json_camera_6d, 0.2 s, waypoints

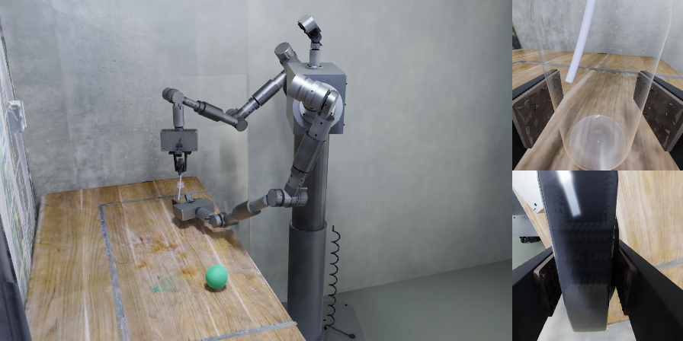R -313 -12 2070, 0 94 35, -100 0 -2, 31. L -319 130 2115, -56 -21 80, 83 -19 53, 59. Base. Camera 899, 0 -94 -34
{"right": {"position": [-0.313, -0.012, 2.070], "rotation": [0.022, 0.347, -0.938, -1.000, 0.003, -0.022], "gripper": 0.031}, "left": {"position": [-0.319, 0.130, 2.115], "rotation": [-0.042, -0.958, -0.282, 0.828, -0.192, 0.527], "gripper": 0.059}, "base": [0.000, 0.000, 0.000]}

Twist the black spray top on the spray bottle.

{"right": {"position": [-0.315, 0.006, 2.075], "rotation": [0.019, 0.347, -0.938, -1.000, 0.007, -0.018], "gripper": 0.020}, "left": {"position": [-0.318, 0.130, 2.116], "rotation": [-0.044, -0.959, -0.280, 0.827, -0.192, 0.528], "gripper": 0.048}, "base": [0.000, 0.000, 0.000]}
